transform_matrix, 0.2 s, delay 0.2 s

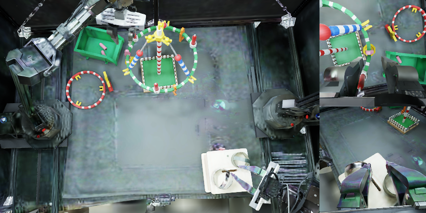R -213 -243 209, 49 73 -47, 85 -52 8, 25. L 238 125 252, -24 4 -97, 18 98 0, 32. Camera -165 19 1052, 21 -1 -98, -4 -100 0
right matrix: 0.189 0.852 0.488 -0.213 0.439 -0.518 0.734 -0.243 0.878 0.076 -0.472 0.209; gripper: 0.025
left matrix: -0.953 0.182 -0.241 0.238 0.177 0.983 0.041 0.125 0.244 -0.003 -0.970 0.252; gripper: 0.032

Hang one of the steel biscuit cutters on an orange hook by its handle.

right matrix: 0.163 0.888 0.430 -0.232 0.481 -0.452 0.751 -0.259 0.862 0.084 -0.500 0.183; gripper: 0.027
left gripper: 0.034
